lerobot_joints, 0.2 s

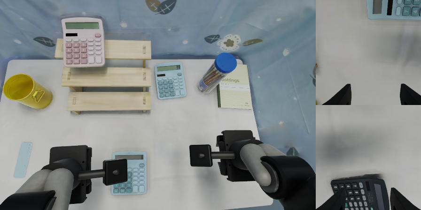R joints -53 69 -72 -141 -3 63 -55, 314 -161 215, 1 3 -100, 100 -5 1, 39. L joints -53 75 -75 -144 -7 57 -50, 311 179 219, 11 -1 -99, -99 0 -11, 43. Camera 328 37 649, 28 -9 -96, -7 -99 8
{"right_j1.pos": -52.5, "right_j2.pos": 68.8, "right_j3.pos": -71.8, "right_j4.pos": -140.6, "right_j5.pos": -2.6, "right_j6.pos": 62.9, "right_j7.pos": -54.9, "right_grip.pos": 43, "left_j1.pos": -52.8, "left_j2.pos": 75.5, "left_j3.pos": -74.7, "left_j4.pos": -144.2, "left_j5.pos": -7.0, "left_j6.pos": 57.3, "left_j7.pos": -50.3, "left_grip.pos": 47}

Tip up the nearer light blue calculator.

{"right_j1.pos": -49.0, "right_j2.pos": 61.6, "right_j3.pos": -69.5, "right_j4.pos": -138.1, "right_j5.pos": 4.1, "right_j6.pos": 68.0, "right_j7.pos": -48.8, "right_grip.pos": 0, "left_j1.pos": -54.4, "left_j2.pos": 77.1, "left_j3.pos": -83.0, "left_j4.pos": -144.8, "left_j5.pos": -5.3, "left_j6.pos": 54.1, "left_j7.pos": -38.3, "left_grip.pos": 46}
